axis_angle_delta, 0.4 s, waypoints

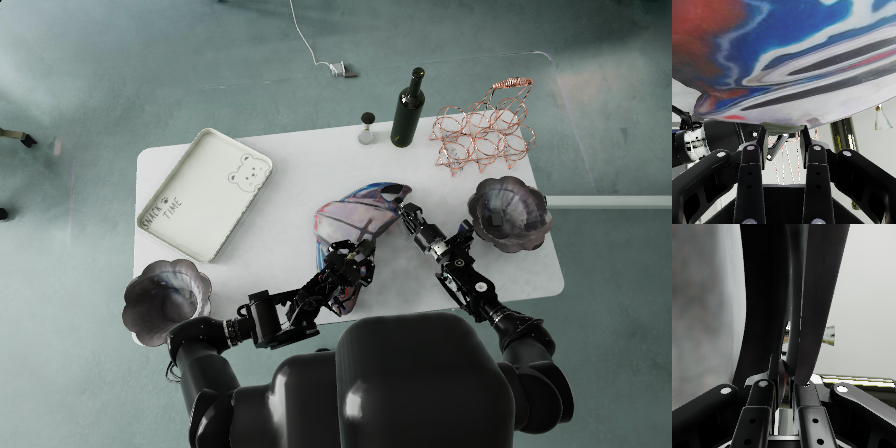R 479 -148 66, 86 47 -20, 19 6 98, 10. L 344 -39 114, 61 -60 -52, 75 65 13, 33. Camera 74 49 1166, 31 -1 -95, -8 -100 -1

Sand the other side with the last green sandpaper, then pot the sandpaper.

right position: -0.5 -0.1 -0.9; rotation: -0.69 0.72 0.13 1.6; gripper: 0.0
left position: -0.4 0.1 -0.4; rotation: 0.10 0.67 -0.74 1.2; gripper: 0.0
